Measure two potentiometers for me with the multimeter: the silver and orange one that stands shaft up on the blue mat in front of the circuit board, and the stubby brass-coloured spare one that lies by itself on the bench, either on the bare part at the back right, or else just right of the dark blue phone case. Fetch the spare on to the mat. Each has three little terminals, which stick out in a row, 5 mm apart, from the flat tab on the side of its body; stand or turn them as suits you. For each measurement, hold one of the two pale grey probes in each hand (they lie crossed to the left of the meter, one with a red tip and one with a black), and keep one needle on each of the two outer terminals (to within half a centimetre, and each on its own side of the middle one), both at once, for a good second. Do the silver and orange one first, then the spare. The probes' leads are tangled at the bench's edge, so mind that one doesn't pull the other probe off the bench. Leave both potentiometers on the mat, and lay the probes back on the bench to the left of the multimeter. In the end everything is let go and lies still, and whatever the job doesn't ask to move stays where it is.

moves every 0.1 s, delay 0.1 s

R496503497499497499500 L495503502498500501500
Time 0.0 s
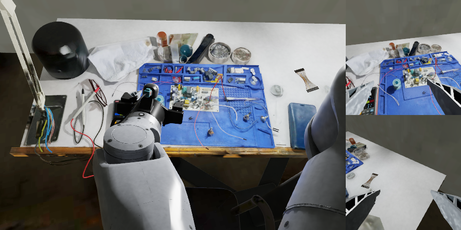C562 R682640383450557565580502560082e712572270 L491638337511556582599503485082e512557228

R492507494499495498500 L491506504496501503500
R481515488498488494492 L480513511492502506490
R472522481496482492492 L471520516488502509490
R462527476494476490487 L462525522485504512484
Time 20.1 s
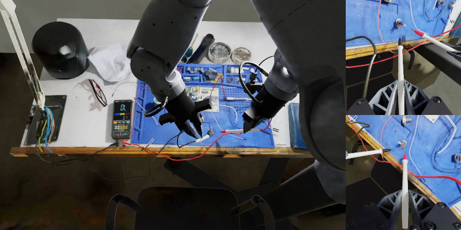C562 R550667327473593473574538556010e642600369 L519664318547578459588453510009e519543341

R494509499 L503509503
R495509498 L503509503
R496507499 L502506502
R497505499 L502504502
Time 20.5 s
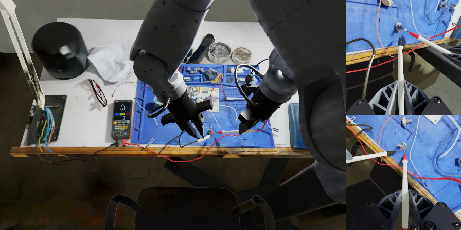C562 R548670327473593474574537556010e640601368 L520667320547578459588453510009e519545342

R498502499 L501502501
hold
hold
hold
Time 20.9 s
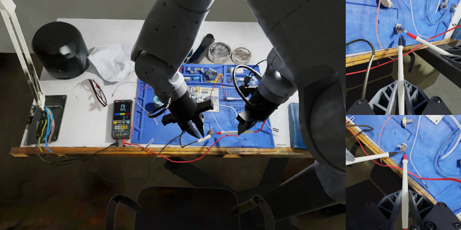C562 R548671326473593473574537556010e640601368 L520668320547578459588453510009e519545342

R500500498
R500501498
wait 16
R503495499 L498495498
R505490497 L497491496
R505486502 L494487499
R502485508 L492486502
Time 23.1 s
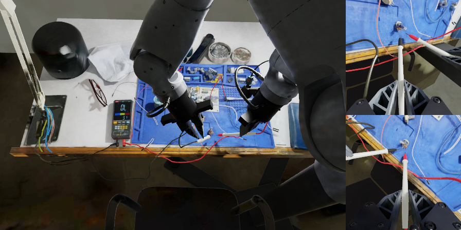C562 R549668325473592473573538556010e640600368 L519665319547578458588453510009e519544341

R496488516 L490491511
R492491520 L489495518
R489497523 L490502521
R487500521 L493506520
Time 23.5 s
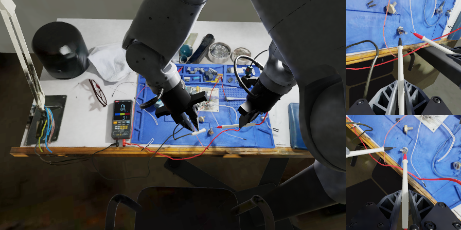C562 R546665332473593473573538556010e639598369 L515662325546578459588453510009e519544341

R488502517 L496507516
R490502514 L497506513e495508500
R494501507 L499504507e495504498
R498499503 L500501503
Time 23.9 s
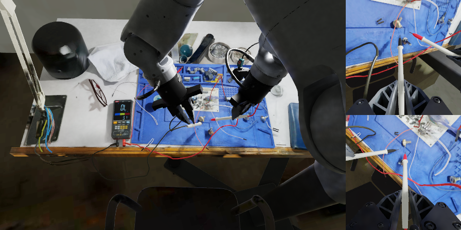C562 R543666337473593473574537556010e637597369 L514665330546578458588453510009e519547342

hold
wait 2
R496502502 L503503502
R493505504 L506507505
R494506503 L505507504
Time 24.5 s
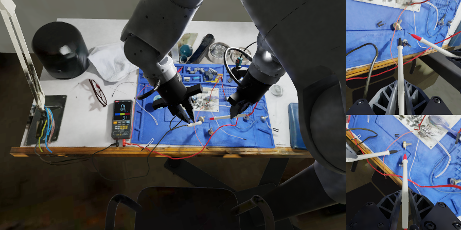C562 R541667338473593473574538556010e636597369 L514666331547578459588453510009e518548342

R496505502 L504506503
R498504500 L502503502
R499502500
hold
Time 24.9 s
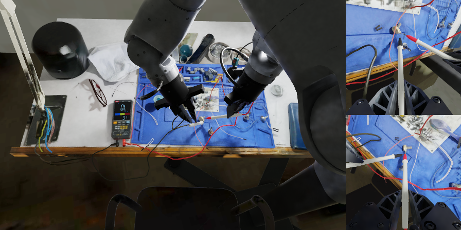C562 R540668338473593473574538556010e635597369 L515667332547578459588453510009e518549342

hold
hold
R501501499
R501502498
R501502499
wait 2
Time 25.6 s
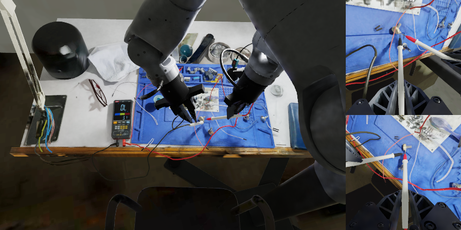C562 R540668338473593473574538556010e635597369 L515667332547578459588453510009e519548342

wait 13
R502493499 L499494498
R504487498 L497487497
R504476497 L493475494
R505470497 L490468492
R493475495499505505491 L472479493507499506491
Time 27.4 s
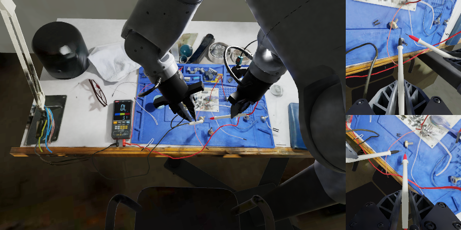C562 R543661336474593473574537556010e637597370 L513659329547578458588453510009e518543339

R482483493497511509491 L455492494513497511491
R475491489495514510491 L443499492516495513491e474477468
R471494487495514511491 L437502492517495514491e470481463
R469496486495514511491 L437504493518494514491
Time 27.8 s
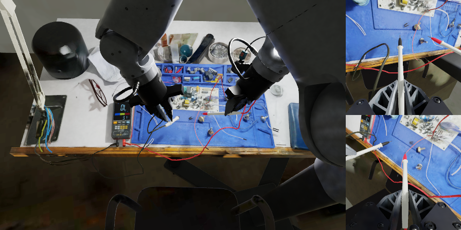C562 R533656334456586476577550539010e638599368 L491658327532592478595469504009e512534330

R468495484495514512491 L436504492518495515491
R467497486495514512491 L437505492518495515491
R467499487495514511491 L438506494518495515491
R466502491494515511491 L440509501518495514491
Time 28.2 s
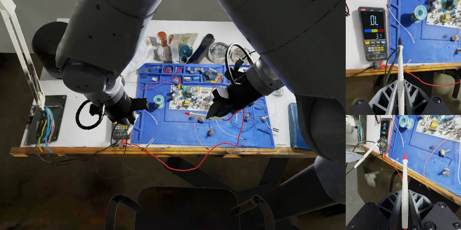C562 R520655330437576483573565519010e636607362 L465661326510599505599490504009e502533318

R465503493494516512491 L443512508517495514491e475514469
R465506497494517513491 L447517516516495513491e476522473
R464508498494517513491 L453521526516496512491
R464510499494517512491 L456525534515496512491
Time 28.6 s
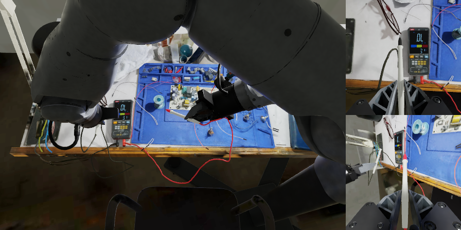C562 R507655330423563494563578500010e632614355 L445666331491596525599506509009e494539309

R464509499494516512491 L459528537514496511491
R472507498495512509491 L460528538514497511491
R480505498496509506491 L461528536513497511491
R489501499498505504491 L471525526509498508491
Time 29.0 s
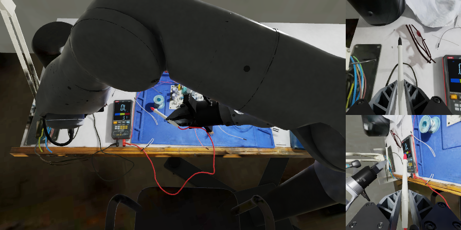C562 R494659331414550508548586482010e627621343 L425676349472585545596522518009e489558307

R496500497 L480522518506499506491
L490520509503499503491
L497519505e502524500
L500516503
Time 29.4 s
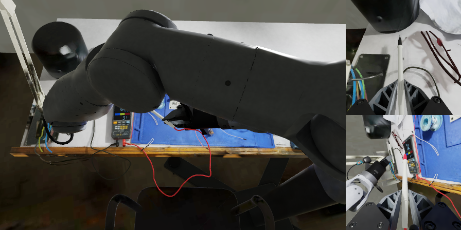C562 R493659331413549509547586480010e626622341 L420684354467580549594526521009e489571308

L499514502
L500509500500500500514
L501503500500501500512
L500500500500501500509
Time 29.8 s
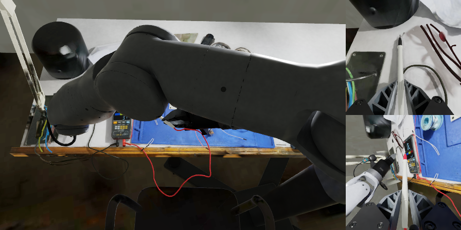C562 R493659331413549509546586480010e625622341 L420688355467580549594526521019e490576308

hold
hold
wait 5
L500493500
L500487500
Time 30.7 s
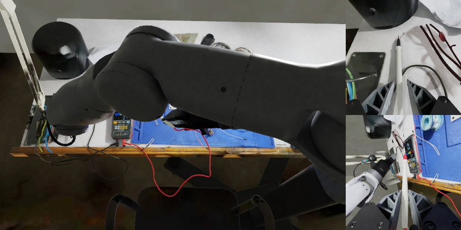C562 R493659331413549509546586480010e625622341 L421687355468581550595526520020e490573308

L500471499
L503460497
L518463495495493490500
L534472491489488481500
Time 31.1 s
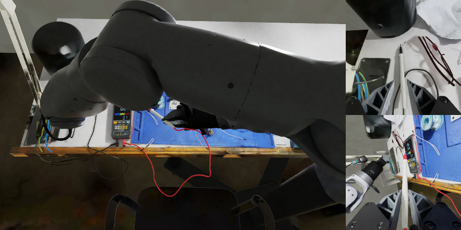C562 R493659331413549509546586480010e625622341 L424676353470584545595522522020e489561306

L544476492487488478500
L547479491486489478500e504471496
L548482490486488477500e504480498
L548482491487488477500
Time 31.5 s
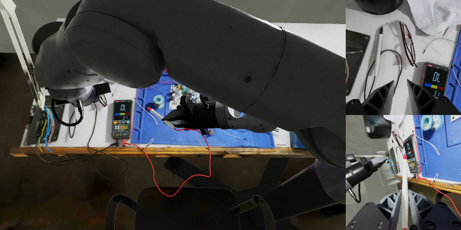C562 R493659331413549509546586480010e625622341 L443669347496597522592496538020e490549305

L549483490486488477505
L548484488485488478505
L546484487485488478505
L547485486485488477500
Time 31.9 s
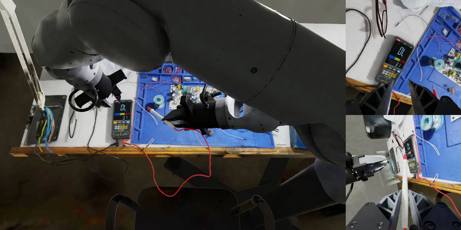C562 R493659331413549509546586480010e625622341 L464662343527596504579476556025e492546309

L544487488486489479500
L541488489487490481500e519507540
L528491492491493486500e523507545
L513497486490497494500
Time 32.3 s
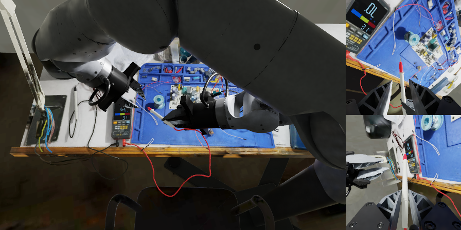C562 R493659331413549509546586480010e625622341 L482656341554584496561464571026e495548317

L504500490494499498500
L501500496
L499500498
hold
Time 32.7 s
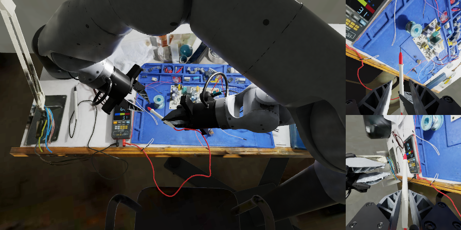C562 R493659331413549509546586480010e625622341 L483656338556583493560466573026e499550323

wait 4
L503506500
L507512500
L512518500
L515520500e512513519
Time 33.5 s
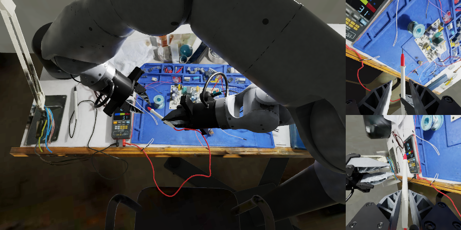C562 R493659331413549509546586480010e625622341 L484660338555583493559467574026e500551325

L513516499e514512520
L507513494
L503507497500500500473
L502502499500500500473
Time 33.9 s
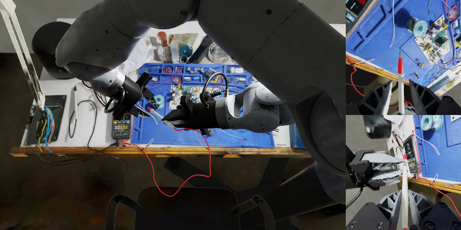C562 R493659331413549509546586480010e625622341 L488665338556583492559467573014e502555330

L501500500500500500486
L500500500500500500490
L500500500500500500490
L500500499500500500490
L501500500
L501500500
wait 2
R500500500500500500521
R500500500500500500521
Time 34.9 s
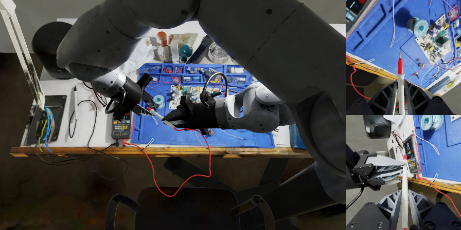C562 R493659331413549509546586480014e625622341 L488665338556583492559467573011e503555330

R500500500500499500516
hold
hold
hold
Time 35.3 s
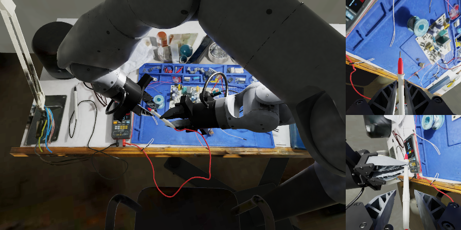C562 R493659330413548508546586481029e626622341 L489665338556583492559467573011e503555330

hold
R505499502 L499500500
R509497504
R521492510 L492501500501503502490
R530488514 L486502499502505505490e507505508
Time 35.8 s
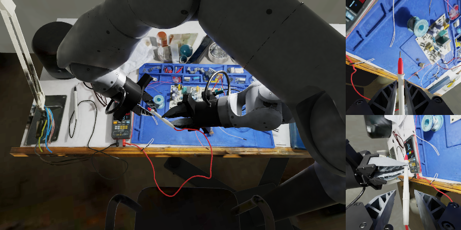C562 R496657331413548507546586481029e630622343 L487665338555583492561467572011e503555331

R535487518 L472503499504512511490e510501511
R536487518 L461505495503519516490
R527491514 L453505497505522519490
R518495510 L450505499506523520490
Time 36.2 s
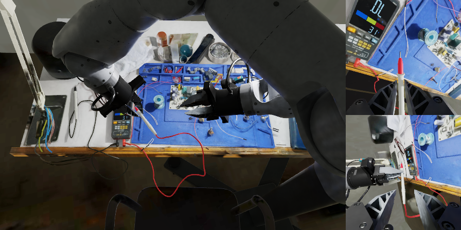C562 R508652338413548508546587481029e640622349 L472667337534593487582478553011e506555333

R509498505 L449508503506523520490
R504499502 L449511507506523520490
L450516512506522519490e496509498
L450520516505522518490e493517496
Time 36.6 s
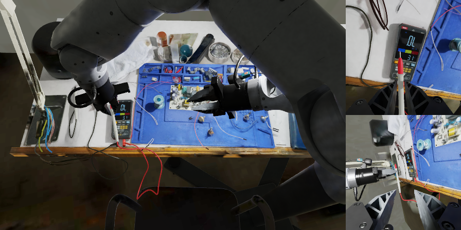C562 R511651339413548508546587481029e643621350 L450671340500599490598502521011e506556334

L454524520506520517490
L456525519506519517490
L469522512503514511490
L480519506501508506490
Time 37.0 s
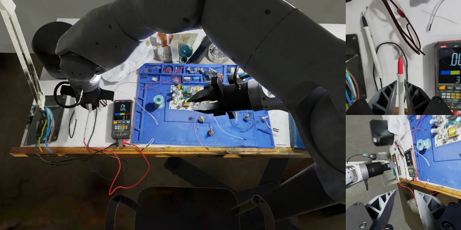C562 R511651339413548508546586481029e643621350 L433680348476597500597524496011e505565333

L488517503501503503490
L494518499
L497516498
L497514498
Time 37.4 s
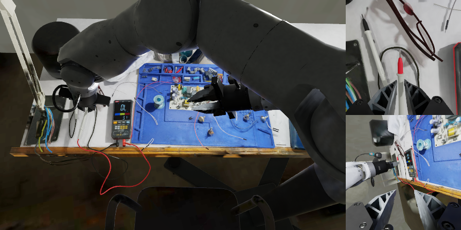C562 R511651339413549508546586481029e643621350 L429686349474596502596526493011e504573331

L498508499500500500514
L499504498500500500510
L500501499500500500507
hold
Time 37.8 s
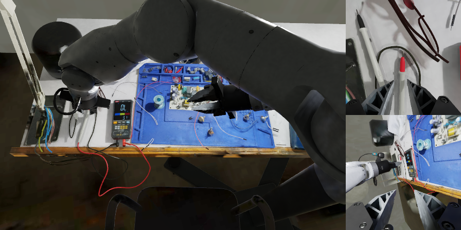C562 R511651339413549508546586481029e643621350 L429688349474596502596526493020e503575330

hold
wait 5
L501495499
L503490499
L506475498500500500505
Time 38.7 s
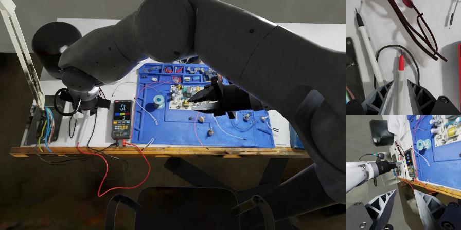C562 R511651339413549508546586481029e643621350 L430687348474597502596526493020e504572331

L508464497500500500505
L508459493500500500514
L508459489500500500512
L505470490500500500511
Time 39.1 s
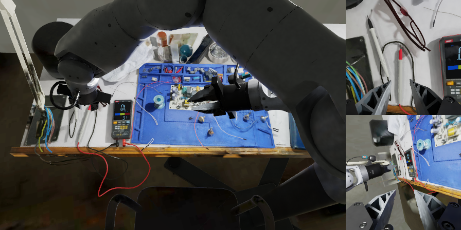C562 R511651339413549508546586481029e643621350 L434673344475597502596525493034e506559334

L502480495500500501505e501477496
L501491497e499488496
L501496501
hold
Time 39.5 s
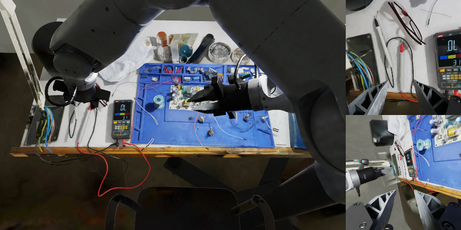C562 R511651339413549508546586481029e643621350 L434668343474596502596526492038e506551333

hold
hold
hold
hold
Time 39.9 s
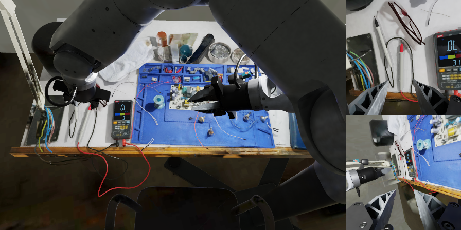C562 R511651339413549508546586481029e643621350 L434668343474596502596526492038e506551333

hold
hold
hold
hold
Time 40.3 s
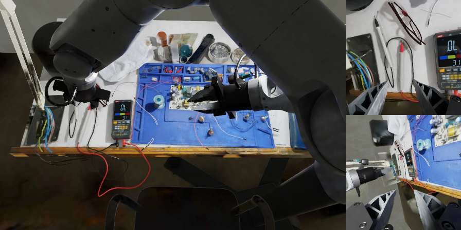C562 R511651339413549508546586481029e643621350 L434668343474596502596526492038e506551333

hold
hold
hold
hold
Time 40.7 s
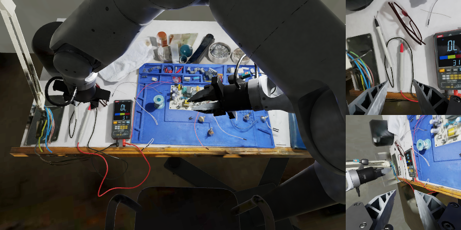C562 R511651339413549508546586481029e643621350 L434668343474596502596526492038e506551333

done
